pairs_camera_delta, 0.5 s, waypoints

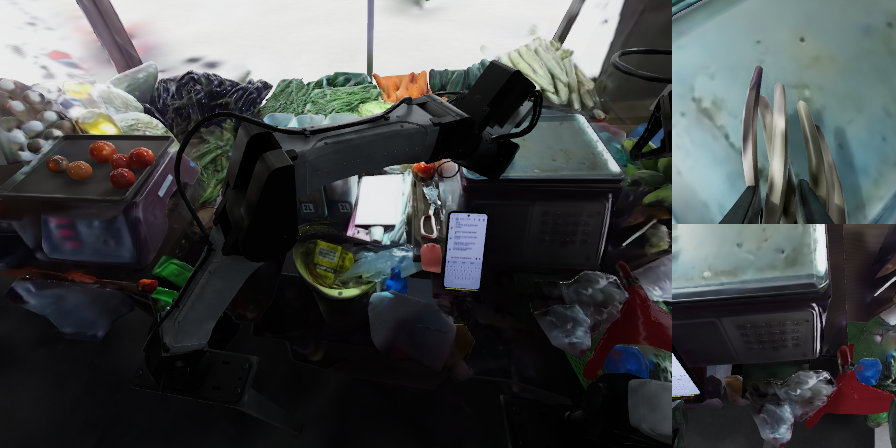R 428 -88 351, 15 22 96, 98 8 -17, 98. L 292 -128 553, 63 -6 78, 67 55 -50, 18. Camera 651, -7 -63 -77

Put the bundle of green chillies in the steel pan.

R: position x=+0 y=+0 z=+0 | L: position x=+5 y=-5 z=+1 rotation rx=+0.8 ry=+0.9 rz=-0.8 grip=+20
